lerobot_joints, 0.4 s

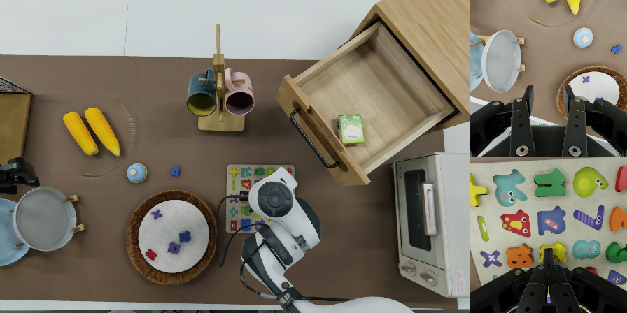R joints 12 14 20 -124 -5 137 39, 474 -90 24, 0 1 -100, -5 -100 -1, 0. L joints 0 -4 -2 -93 1 82 -20, 497 408 352, -10 0 -99, 35 -94 -4, 40. Camera 481 -15 859, 15 0 -99, 1 -100 0
{"right_j1.pos": 11.6, "right_j2.pos": 14.2, "right_j3.pos": 19.7, "right_j4.pos": -124.0, "right_j5.pos": -5.3, "right_j6.pos": 136.6, "right_j7.pos": 38.7, "right_grip.pos": 0, "left_j1.pos": -0.3, "left_j2.pos": -3.9, "left_j3.pos": -1.6, "left_j4.pos": -92.8, "left_j5.pos": 1.3, "left_j6.pos": 82.1, "left_j7.pos": -19.7, "left_grip.pos": 45}

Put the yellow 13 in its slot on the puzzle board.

{"right_j1.pos": 11.6, "right_j2.pos": 13.7, "right_j3.pos": 19.5, "right_j4.pos": -124.9, "right_j5.pos": -5.3, "right_j6.pos": 136.5, "right_j7.pos": 38.7, "right_grip.pos": 0, "left_j1.pos": -0.3, "left_j2.pos": -3.9, "left_j3.pos": -1.6, "left_j4.pos": -92.8, "left_j5.pos": 1.3, "left_j6.pos": 82.1, "left_j7.pos": -19.7, "left_grip.pos": 46}
